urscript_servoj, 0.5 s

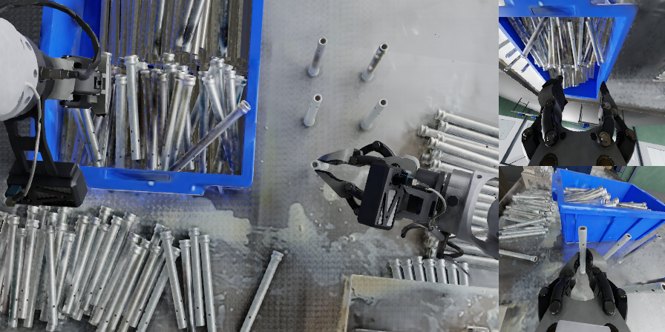R joints 17 -37 -53 -100 -36 -15 -37, 395 -83 88, 21 95 -25, 97 -17 19, 10. L joints -70 -61 65 -106 106 -24 40, 435 200 225, 22 -13 -97, -3 99 -14, 60. Camera 248 -5 968, 16 1 -99, 9 -100 0
servoj([0.2978, -0.6491, -0.9187, -1.7415, -0.6291, -0.2546, -0.6473]) # right
rq_move(234) # right
servoj([-1.2201, -1.0570, 1.1422, -1.8587, 1.8483, -0.4245, 0.7026]) # left
rq_move(129) # left

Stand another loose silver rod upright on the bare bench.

servoj([0.1457, -0.6333, -0.8533, -1.7704, -0.4666, -0.1655, -0.6853]) # right
rq_move(255) # right
